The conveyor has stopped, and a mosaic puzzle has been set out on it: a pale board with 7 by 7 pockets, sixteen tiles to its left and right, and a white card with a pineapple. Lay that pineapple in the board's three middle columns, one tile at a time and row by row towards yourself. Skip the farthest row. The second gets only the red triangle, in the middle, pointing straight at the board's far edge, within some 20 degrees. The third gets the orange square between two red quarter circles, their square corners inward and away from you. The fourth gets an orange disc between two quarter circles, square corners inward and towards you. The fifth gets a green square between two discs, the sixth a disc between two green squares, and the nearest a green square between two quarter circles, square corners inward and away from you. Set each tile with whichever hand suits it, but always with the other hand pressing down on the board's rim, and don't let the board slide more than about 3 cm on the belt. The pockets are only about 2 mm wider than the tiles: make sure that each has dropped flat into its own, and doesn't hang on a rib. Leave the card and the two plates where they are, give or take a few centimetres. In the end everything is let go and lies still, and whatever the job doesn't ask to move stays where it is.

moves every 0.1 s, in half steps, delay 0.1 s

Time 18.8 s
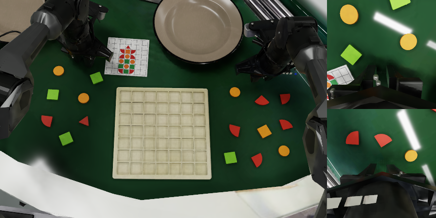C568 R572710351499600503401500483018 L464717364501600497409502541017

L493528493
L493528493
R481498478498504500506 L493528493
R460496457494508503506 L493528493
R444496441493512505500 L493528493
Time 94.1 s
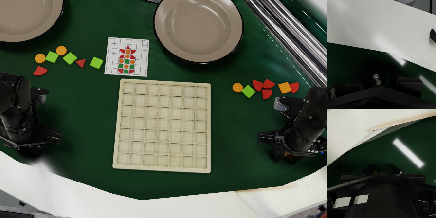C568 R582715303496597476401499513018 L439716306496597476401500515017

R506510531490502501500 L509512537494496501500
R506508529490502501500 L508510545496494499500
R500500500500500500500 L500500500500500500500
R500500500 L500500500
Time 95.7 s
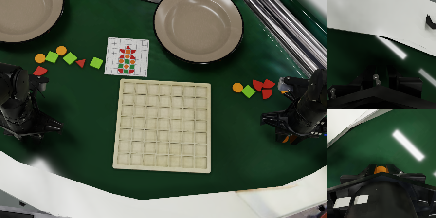C568 R583710313496599483401499512018 L440711312498599483401501516017

R500508484 L496502488
R500508486 L496502488
R500508486 L496502488
R498508486 L496502488
R498508486 L496502488
R500508486 L496502488
R500508486 L497502490
R498508486 L499502492
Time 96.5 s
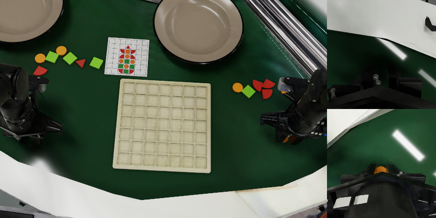C568 R583710312496598483401499512018 L440711311498598482401501516017

R498508486 L499502494
R498508486 L497502494
R500508486 L499502494
R500508486 L499502494
R498508488 L499502496
R499506490 L499502496
R499506490 L499502496
R501506490 L499502496
R501506490 L499502496
R499506490 L499502496
R499506490 L499502496
R499506490
R501506490
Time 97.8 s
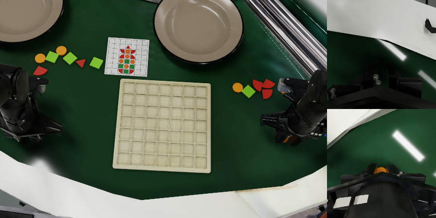C568 R583710312496598482401499512018 L440711311498598481401501516017

R501506490
R499506490
R499506492
R499506492
R499504492
R501504492
R501506492
R499506492
R499504492
R499504492
R499504492
R501504492
R501504492 L500500502502500500500
R499504494 L501498506504502499500
R499504494 L501498510
R499504494 L501498510
R499504494 L501498508
R501504494 L501498508
R501504494 L501498510
R499502496 L501498508
R499502496 L501498508
R499502496 L501498510
L501498510
R500502498 L501498508
R500502498 L501498508
R500502498 L501498510
L501498508
L501498508
L501498510
R500500500 L501498510
R500496502502500500500 L501498508
R500496502 L501498508
R501496504 L501498508
R501496504 L501498510
R501496504 L501498510
R501496504 L501498508
R501496504 L501498508
R500496502 L501498508
R500496502 L501498508
R500496502 L501498508
L501498508
L501498508
L503498508
L503498506
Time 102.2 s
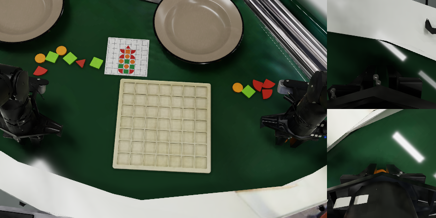C568 R583710311496598481401499512018 L440711311498598481401501516017

L501498504
L501498504
L501498504
L503498504
L503498504
L501498504
L501498504
L501498504
L501498504
R503502504498502500500 L506488531506500499500
R503504508494502501500 L510476559508498497500
R506506511492502501500 L510470573506496497500
R505508507494502501500 L509480567
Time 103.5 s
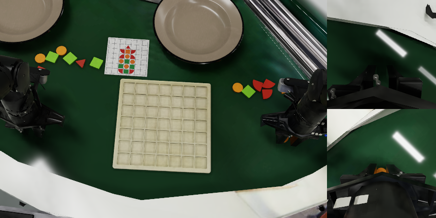C568 R583710312496598481401499512018 L441709318499599486401501516017

R504508501 L505492556496496501500
R504506499 L504498544494496501500
R504506499 L502498534494496501500
R504506499 L502496528
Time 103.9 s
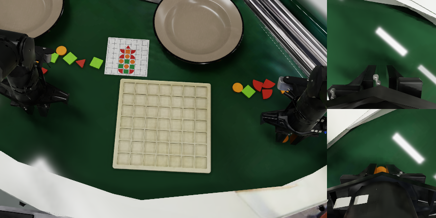C568 R583710313496598480401499512018 L443708328499599486401501515017

R504506499 L501496522
R504506499 L499496510
R504504499 L498500502496498501500
L497506496494498501500
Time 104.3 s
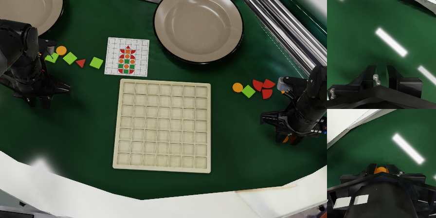C568 R583711312496598479401499513018 L443709332499599484401501515017

L497510496492498501500
L497510496492498501500
L497508496492498501500
L497502496
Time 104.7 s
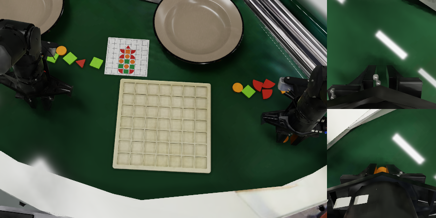C568 R583711312496598479401499513018 L443711332498598481401501515017

L497496496
L497494494
L497492494
L497492494
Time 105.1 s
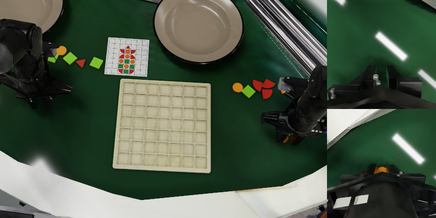C568 R583711312496598479401499513018 L443712332498598480401501515017

L497492494
L497492494
L497492494
L499494496
L500494498
L500494500
